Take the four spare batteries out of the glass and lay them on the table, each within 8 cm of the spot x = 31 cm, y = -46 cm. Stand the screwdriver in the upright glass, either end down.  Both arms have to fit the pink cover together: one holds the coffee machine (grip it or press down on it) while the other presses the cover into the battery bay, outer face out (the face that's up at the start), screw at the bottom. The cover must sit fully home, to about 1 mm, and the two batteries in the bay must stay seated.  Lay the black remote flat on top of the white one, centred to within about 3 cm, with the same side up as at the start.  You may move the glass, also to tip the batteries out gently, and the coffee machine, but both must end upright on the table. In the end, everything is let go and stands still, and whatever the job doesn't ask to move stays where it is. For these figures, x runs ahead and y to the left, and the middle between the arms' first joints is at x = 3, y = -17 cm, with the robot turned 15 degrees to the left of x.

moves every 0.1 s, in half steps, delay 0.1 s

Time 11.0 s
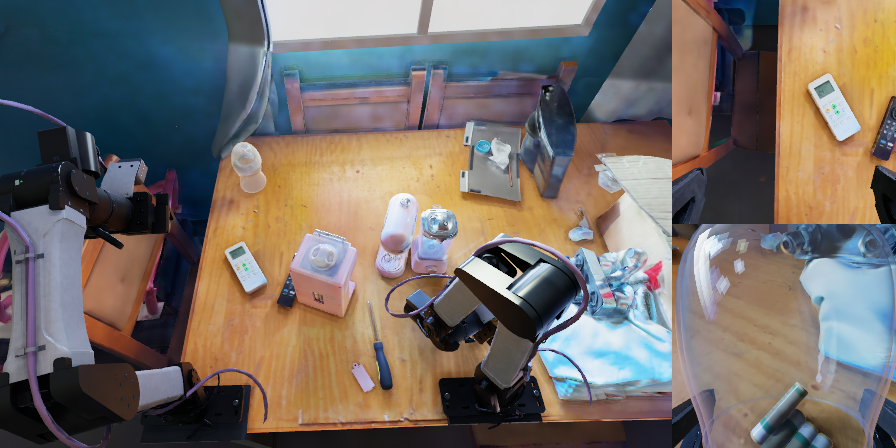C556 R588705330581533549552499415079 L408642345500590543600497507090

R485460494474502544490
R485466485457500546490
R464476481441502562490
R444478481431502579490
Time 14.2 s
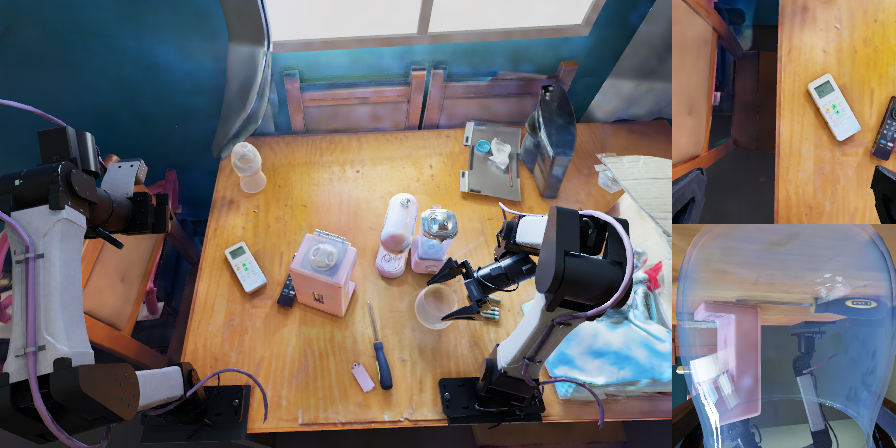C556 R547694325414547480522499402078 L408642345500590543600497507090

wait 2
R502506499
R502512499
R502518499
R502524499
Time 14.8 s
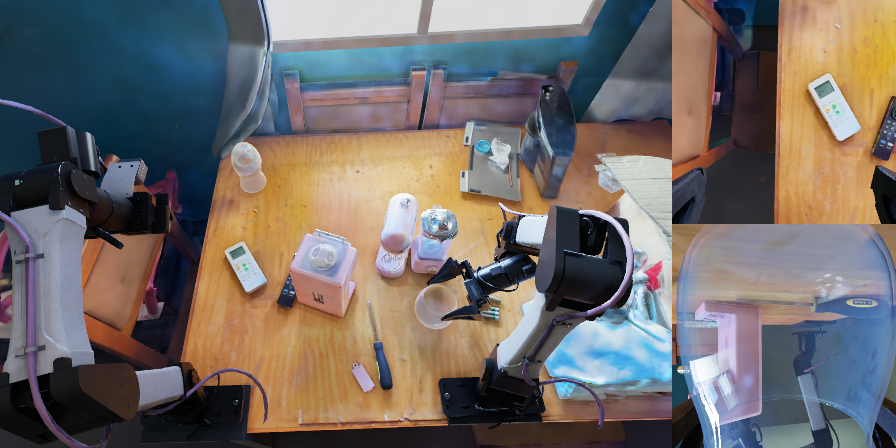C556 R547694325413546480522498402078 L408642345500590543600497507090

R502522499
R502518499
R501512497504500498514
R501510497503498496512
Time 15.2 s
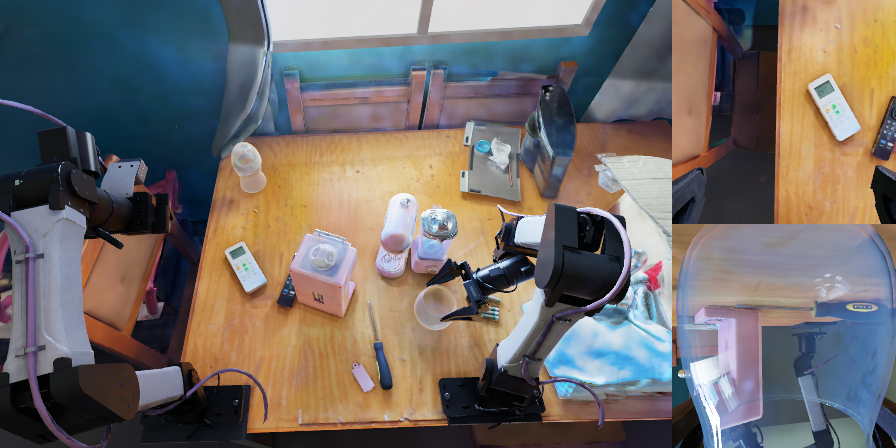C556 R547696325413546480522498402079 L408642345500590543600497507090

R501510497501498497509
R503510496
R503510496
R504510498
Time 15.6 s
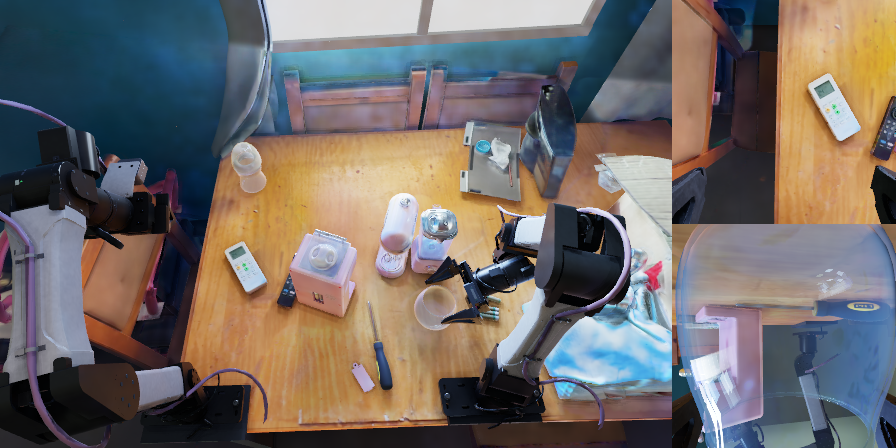C556 R547696325413545480521498402089 L408642345500590543600497507090

R504510498
R502508499
R502506499
R501504497
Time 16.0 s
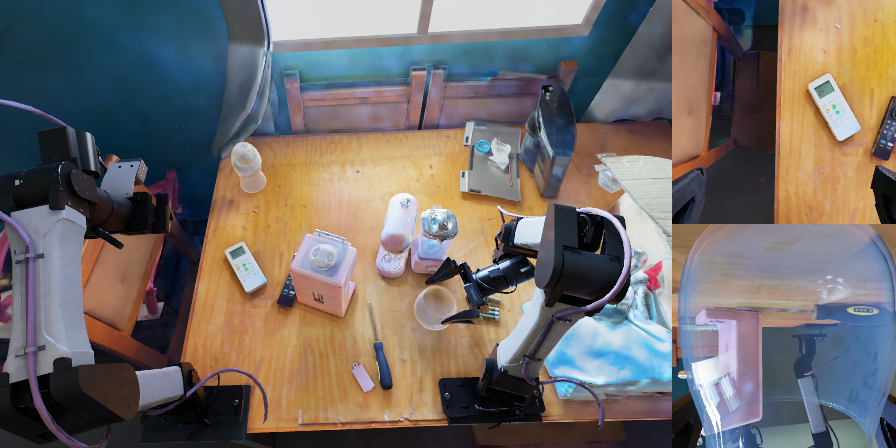C556 R547697325414546480522499402089 L408642345500590543600497507090

hold
hold
hold
hold
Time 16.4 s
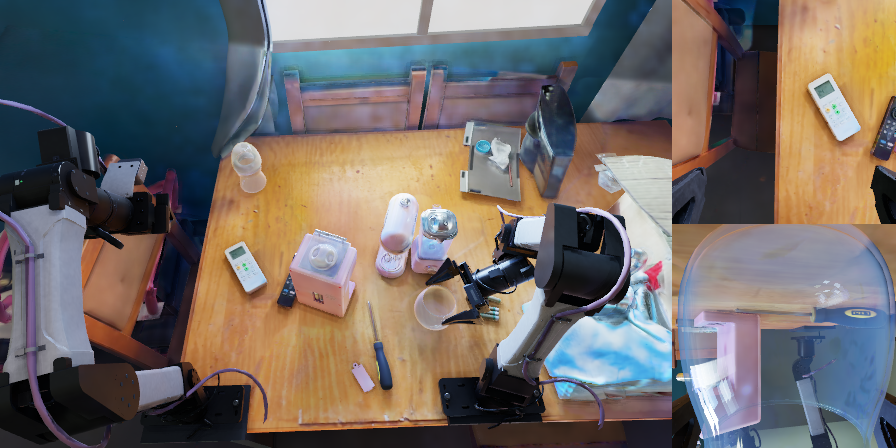C556 R548697325414547480522499403089 L408642345500590543600497507090

R500476500
R500454500
R494442489509492491500
R488434482520482482500
R474446462539460463489
R464462447550442450489
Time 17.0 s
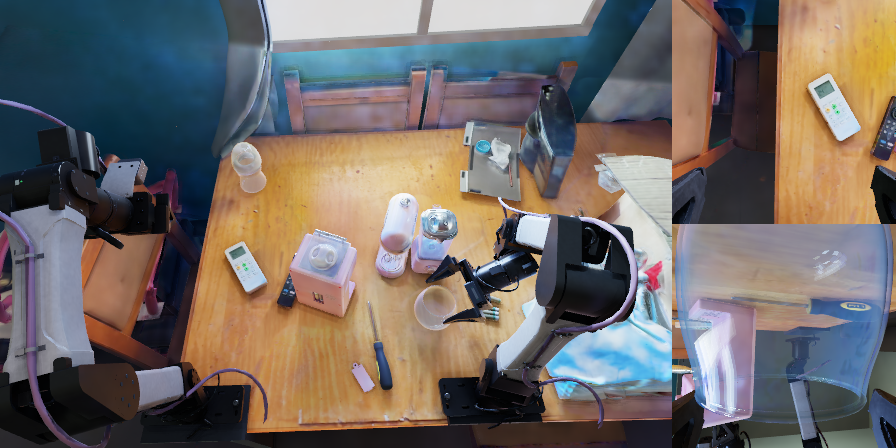C556 R546691323418553478528505404087 L408642345500590543600497507090

R458486443560430442483
R459508450563426440489
R452532467565424444483
R444544485567422447488
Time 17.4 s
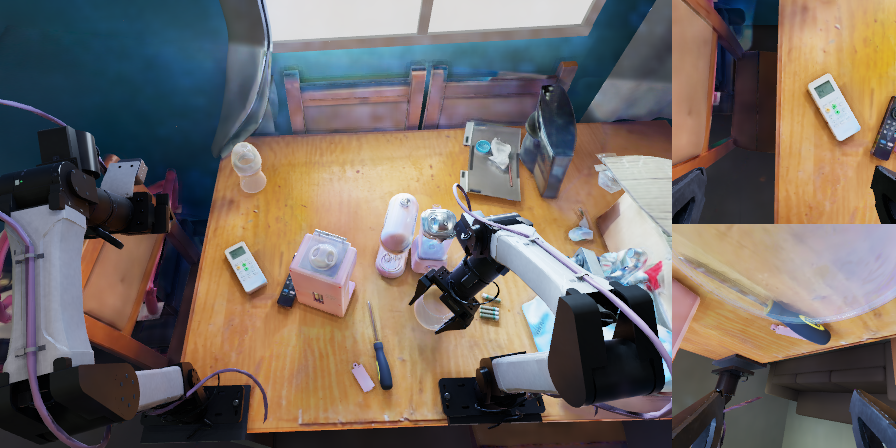C556 R538687313443577470564518425068 L408642345500590543600497507090

R434556500572420453484
R425562514577420458490
R427562524577428465494
R427558533576436472500
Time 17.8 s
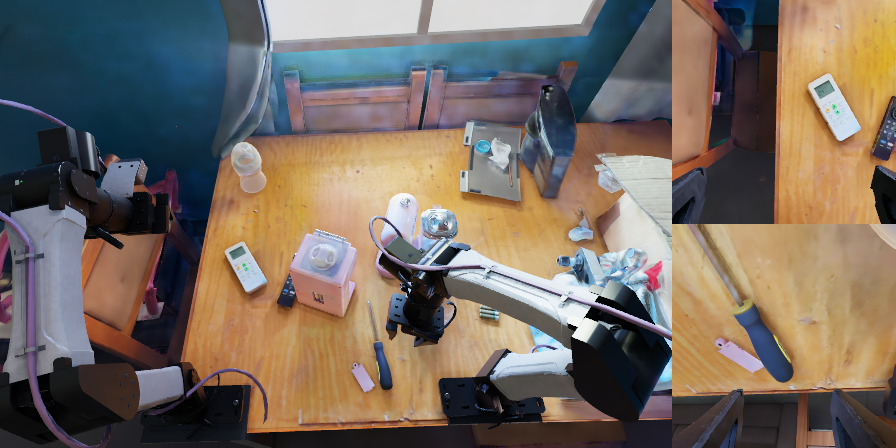C556 R527696303485596477598510481047 L408642345500590543600497507090

R438538541567452484500
R444522544558464493500
R459504541542482502500
R467494536529492507500
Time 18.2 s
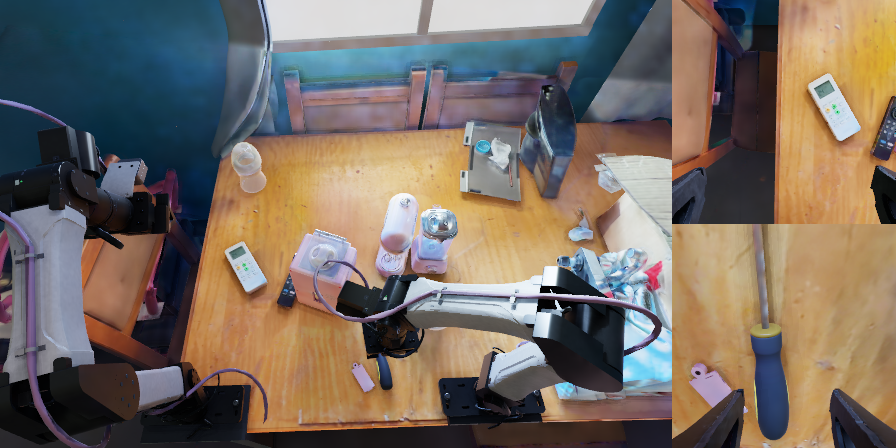C556 R520704303502600499599498511046 L408642345500590543600497507090

R474490532518498508500
R477490524514500508500
R477490520511500508500
R478488519509500509500
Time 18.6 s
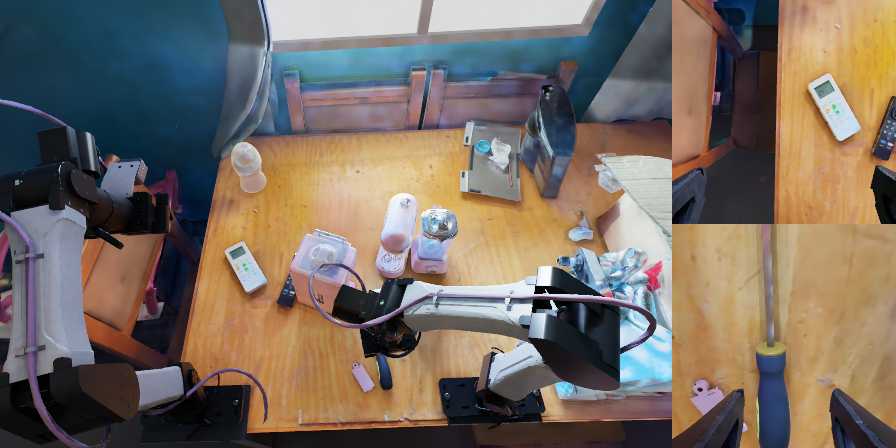C556 R519705306503600507599496514046 L408642345500590543600497507090

R479490516509500509500
R483490511507500508500
R488492507503500505500
R492492502
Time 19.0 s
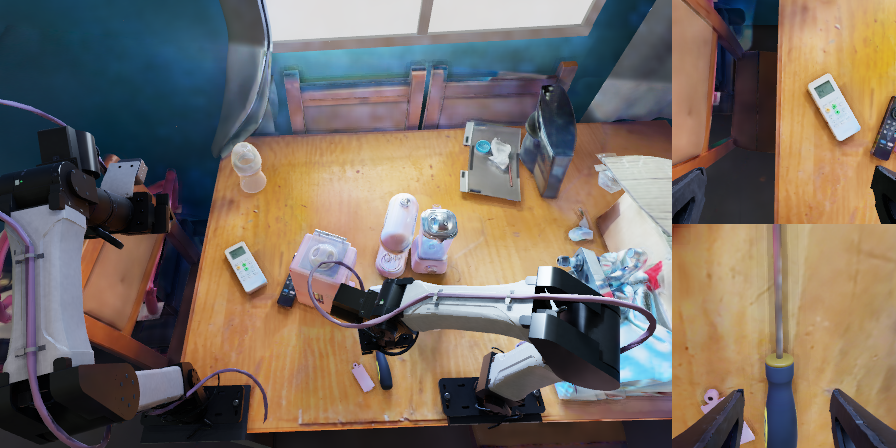C556 R517704308501599511599498514046 L408642345500590543600497507090

R496494500
hold
hold
hold
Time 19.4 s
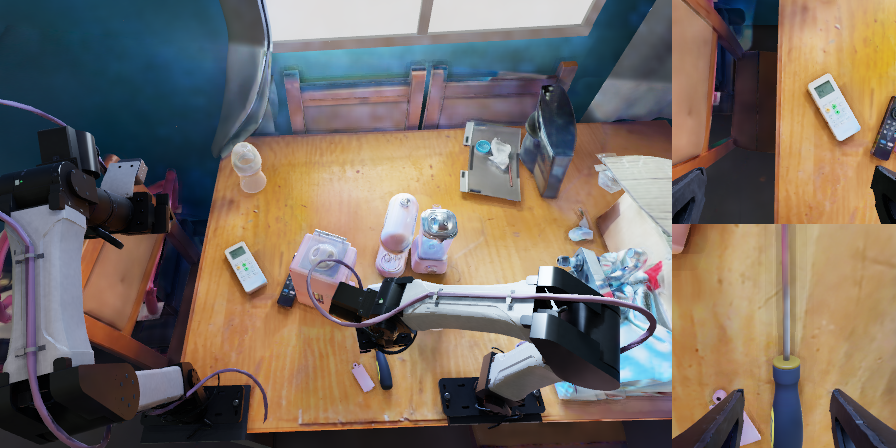C556 R516704308499599511599499514046 L408642345500590543600497507090

R500522500500498500500
R501542502
R503554501
R508562498
R508552498
R504544500
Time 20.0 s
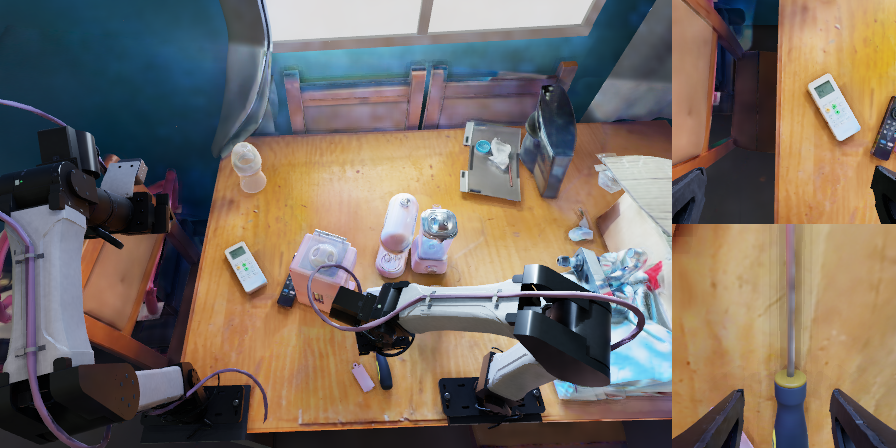C556 R516709308499599512599500514046 L408642345500590543600497507090

R504532500
R508526498
R511520496
R516518496497498495500
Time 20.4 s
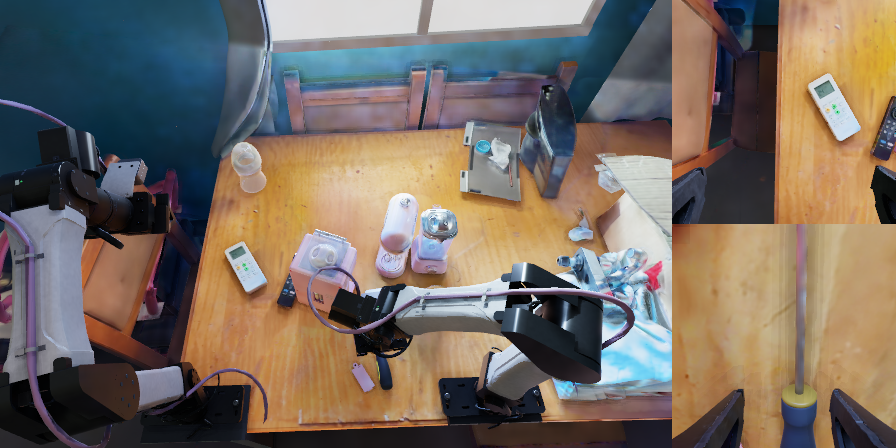C556 R514712309497599512599502514046 L408642345500590543600497507090

R518518495497498495500
R518518495496498493500
R515514494497496495463
R507510496498498496463
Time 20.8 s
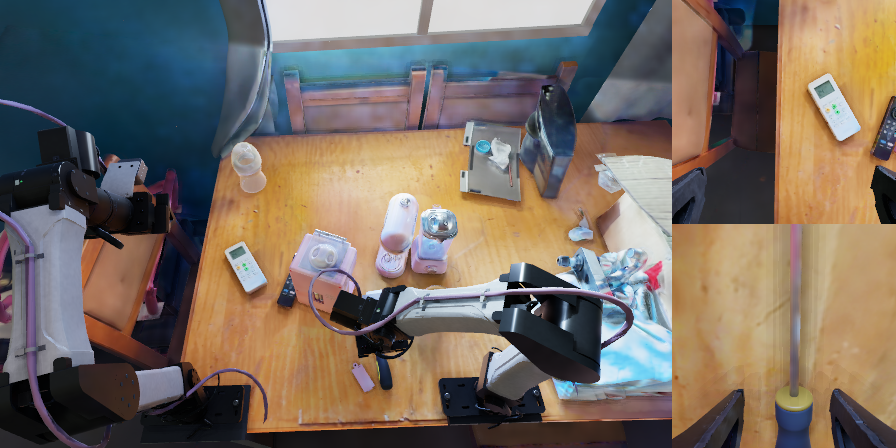C556 R516713308498599512599500514037 L408642345500590543600497507090

R504504498499498498481
R504504498499500498490
R504504498499500498490
R504504498499500498490
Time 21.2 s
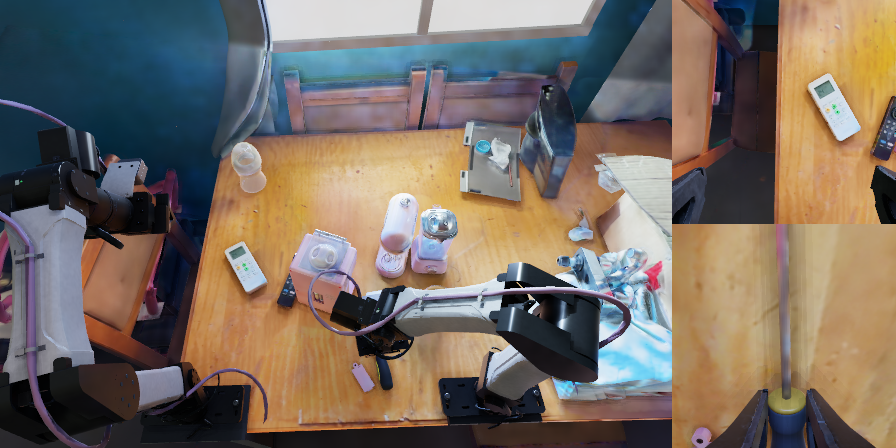C556 R516713308498599512599500515020 L408642345500590543600497507090

R504504498
R504504498
R504504498
R504502498
R504504498
R504504498
R504504498
R504502498
R504478498
R504452498
R515424510501488511490
R518394524504474528490
R531364552516454555490
R551356563525434571490
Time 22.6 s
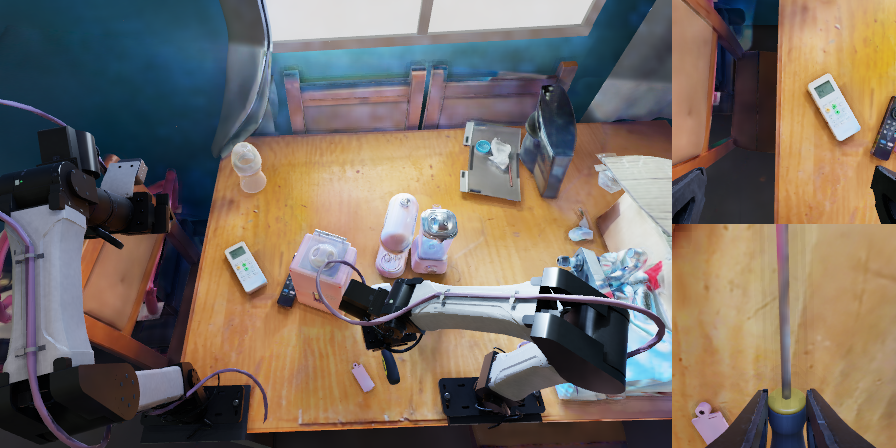C556 R519704311491599512598507520020 L408642345500590543600497507090

R563360561544422572490
R554362553563412573490
R534368534580406568490
R521372522594406563490
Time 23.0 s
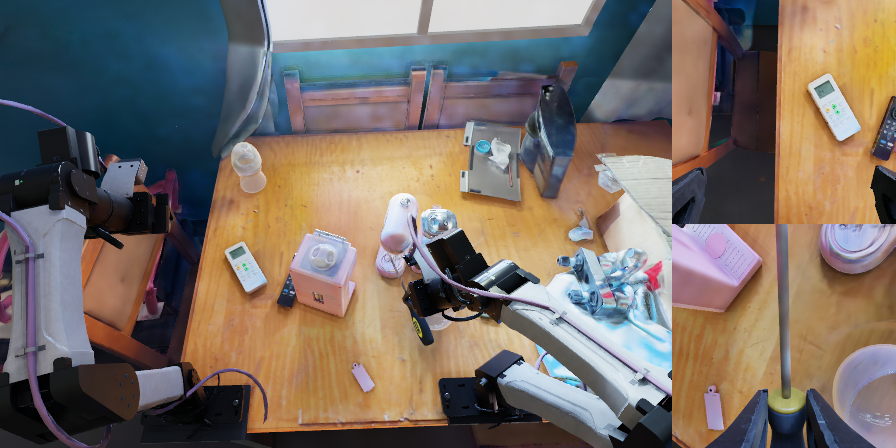C556 R533684325455585527585532543020 L408642345500590543600497507090

R506378511605410559490
R498380505613418557490
R491398496605432550490
R487412493595444544490
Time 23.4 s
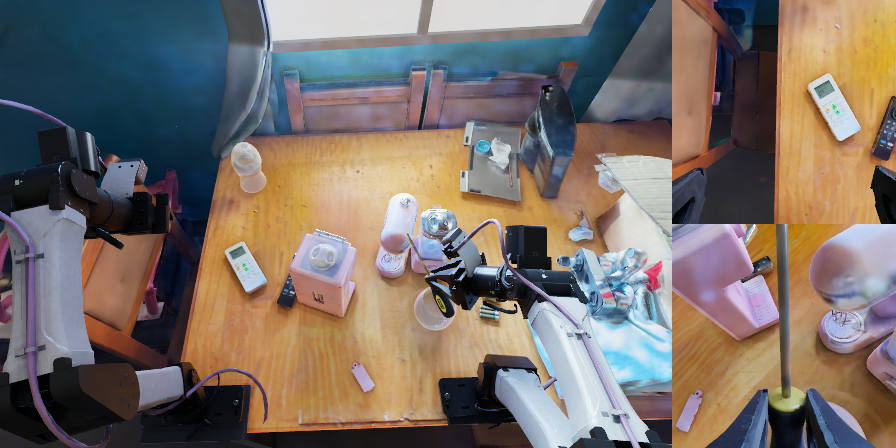C556 R542672331427556540560525576020 L408642345500590543600497507090

R483444489572458531490
R485468490554470523490
R486472492538482516490
R489466497530488513490
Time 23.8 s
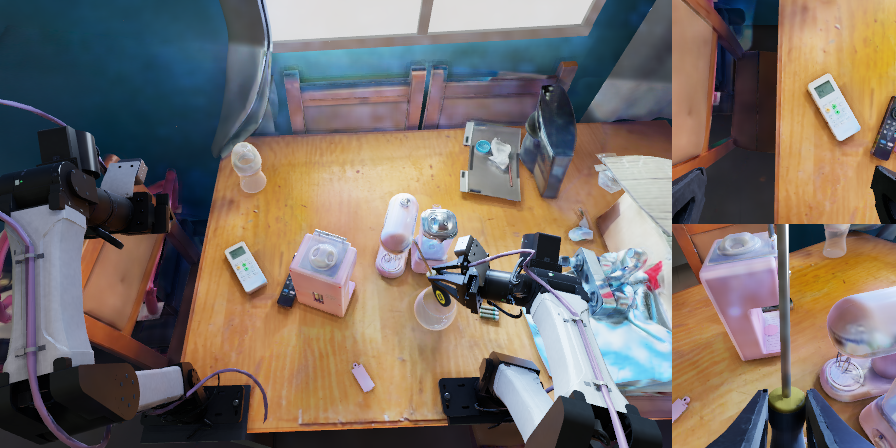C556 R541670329415536538544510589020 L408642345500590543600497507090

R490460499525490512490
R493460499519492510490
R493464499515494510490
R493466499512496509490
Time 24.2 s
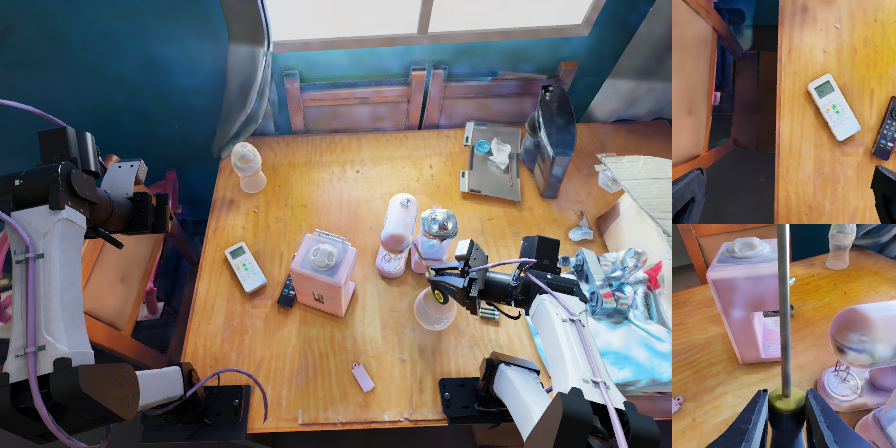C556 R541670329413532538541505591020 L408642345500590543600497507090

R495468498511496508490
R496474500508498507490
R498482501
R499488503
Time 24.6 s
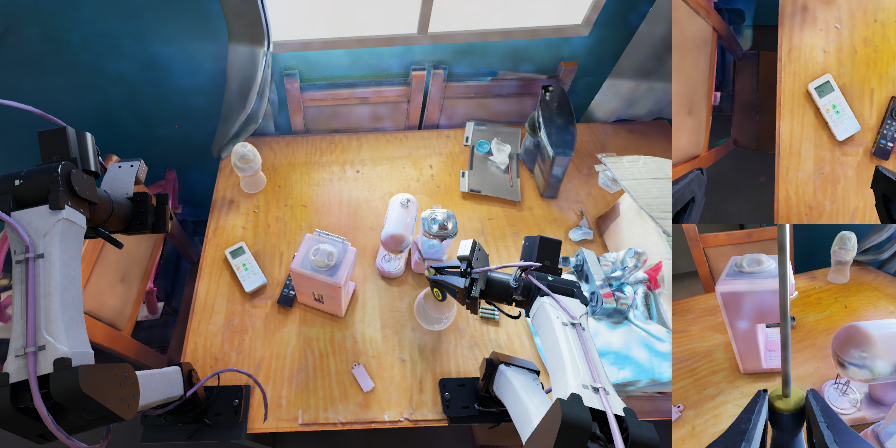C556 R540667329411527538540502592020 L408642345500590543600497507090

R502492504
R502496504
hold
hold
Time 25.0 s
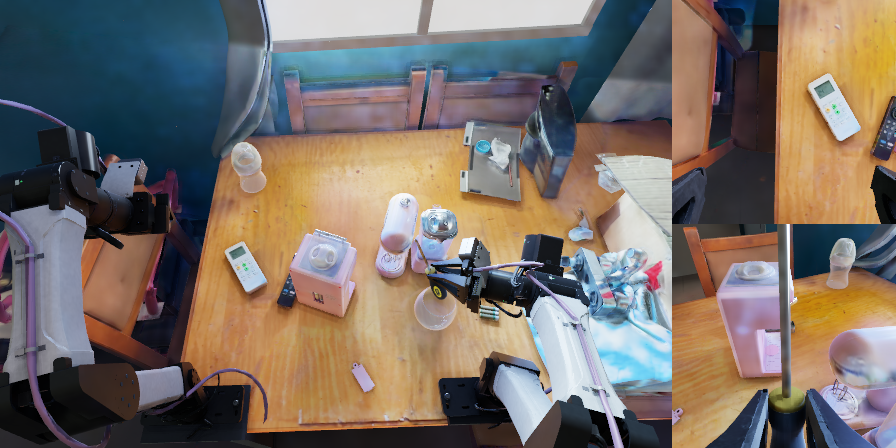C556 R540665329411526538540501592020 L408642345500590543600497507090

hold
R502526499
R501548497
R503574494
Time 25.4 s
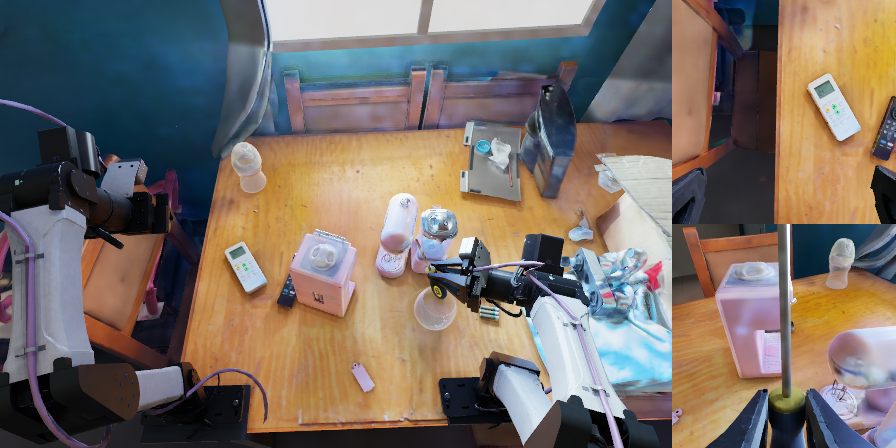C556 R540666329411526538540501592020 L408642345500590543600497507090

R502592492
R505592493
R506588494505498497490
R506570494509498495490
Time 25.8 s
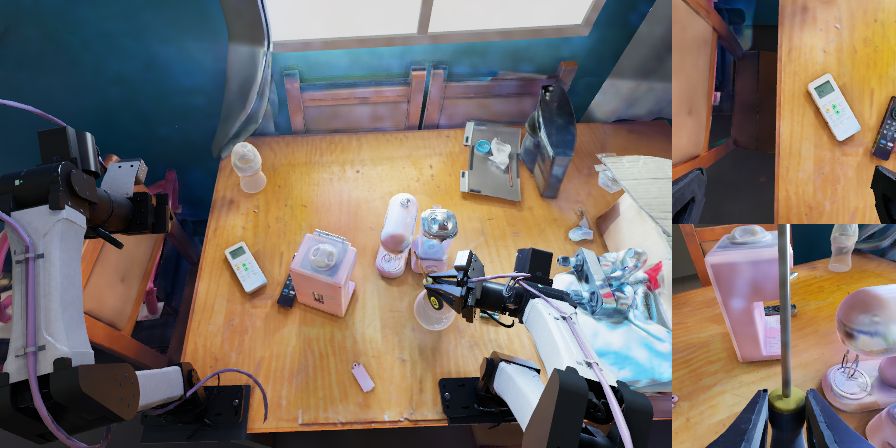C556 R541678328412527538541506591020 L408642345500590543600497507090

R503554494511496496490
R501542493511496496490
R500542491508496498490
R498530488506496499490
